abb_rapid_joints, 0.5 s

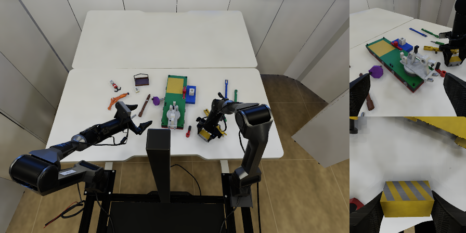R joints 17 111 -52 19 47 44, 240 -176 20, -21 17 -96, -65 -76 1, 56. L joints -19 64 -15 54 -33 -37, 246 125 198, 63 -68 -37, -74 -68 0, 99. Camera -198 -17 968, 50 0 -87, 3 -100 2
T_ROB_R: MoveAbsJ [16.5,110.8,-51.8,19.3,47.1,43.6], vmax, fine, tool0;
T_ROB_R: g_MoveTo 55.9;
T_ROB_L: MoveAbsJ [-19.0,64.2,-15.5,54.3,-33.2,-36.7], vmax, fine, tool0;
T_ROB_L: g_MoveTo 99.2;

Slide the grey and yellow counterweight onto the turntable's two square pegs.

T_ROB_R: MoveAbsJ [17.8,105.8,-53.1,16.6,52.5,42.6], vmax, fine, tool0;
T_ROB_R: g_MoveTo 43.8;
T_ROB_L: MoveAbsJ [-14.2,75.2,-17.5,60.2,-40.2,-33.5], vmax, fine, tool0;
T_ROB_L: g_MoveTo 99.6;
